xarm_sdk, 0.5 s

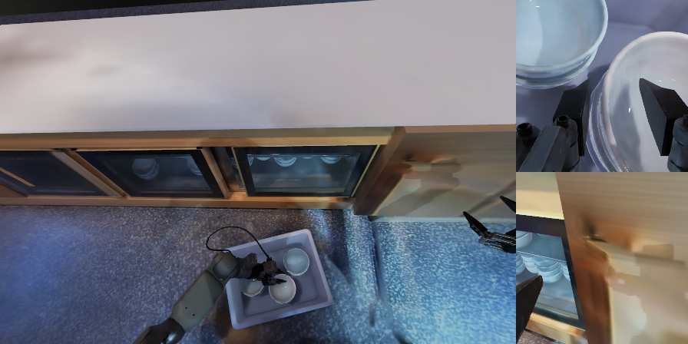R 419 -450 678, 89 38 -25, 39 -92 0, 101. L 311 29 98, -3 -73 -68, -94 -21 26, 34. Camera 151 15 1329, 48 11 -87, 5 -99 -9
right.set_servo_cartesian([419.4, -450.4, 678.2, 179.2, -75.4, 24.0])
right.set_gripper_position(850)
left.set_servo_cartesian([311.5, 28.7, 98.1, 158.9, -43.3, -62.6])
left.set_gripper_position(289)

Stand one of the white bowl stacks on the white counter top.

left.set_servo_cartesian([312.3, 27.9, 98.0, 159.3, -43.0, -62.9])
left.set_gripper_position(0)
